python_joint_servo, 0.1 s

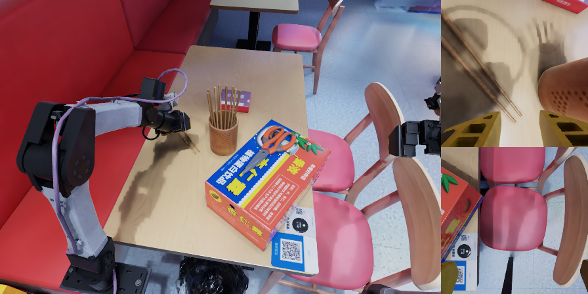R joints -12 77 97 -83 -5 -12, 275 -353 319, 47 0 -88, 2 -100 1, 94. L joints -5 105 69 -16 16 -21, 462 224 110, 58 -32 -75, 4 -91 42, 30. Camera -122 -4 725, 64 11 -76, 16 -99 0
right.servo_j([-0.212, 1.339, 1.699, -1.446, -0.095, -0.210])
right.gripper.move(0.094)
left.servo_j([-0.088, 1.836, 1.209, -0.273, 0.271, -0.363])
left.gripper.move(0.030)

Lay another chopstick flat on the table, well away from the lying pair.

left.servo_j([-0.185, 1.631, 1.033, 0.093, 0.170, -0.145])
left.gripper.move(0.035)
